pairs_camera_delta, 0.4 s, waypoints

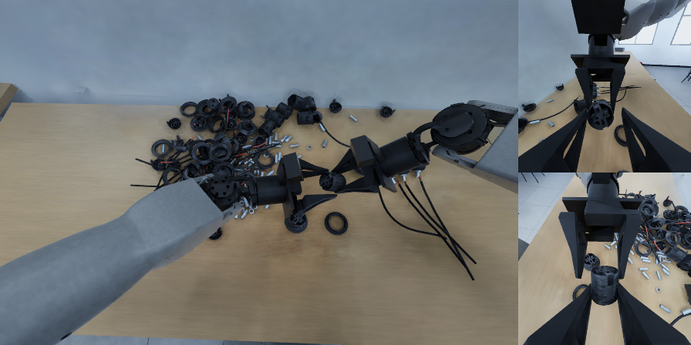R 163 19 486, -71 40 59, -16 -89 42, 36. L 135 23 472, 99 -9 12, 14 89 -43, 54. Base. Head 0 62. Camera 573, -1 -42 -91

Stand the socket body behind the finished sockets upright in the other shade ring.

R: position x=+0 y=+1 z=+0 rotation rx=-0.2 ry=-0.1 rz=-0.1 grip=-12 | L: position x=-2 y=-3 z=+2 rotation rx=+0.0 ry=-0.3 rz=-0.3 grip=-29 | base forward=+0 left=+0 turn_left=+0.0 | head pan=+0.0 tilt=+0.1
